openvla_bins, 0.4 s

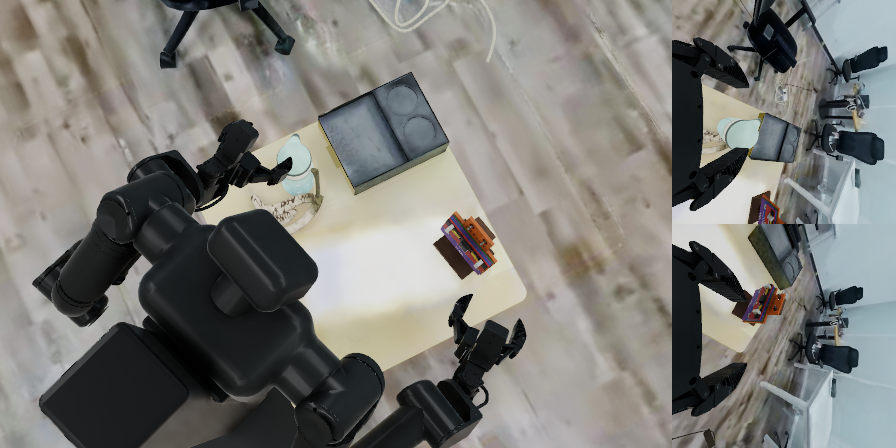R 338 175 1776, 39 -59 71, 88 46 -10, 105. L -136 -175 1788, 50 -41 77, 74 65 -13, 105. Camera 1981, 0 -20 -98

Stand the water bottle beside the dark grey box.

128 128 128 128 128 128 255 144 140 127 120 119 124 255
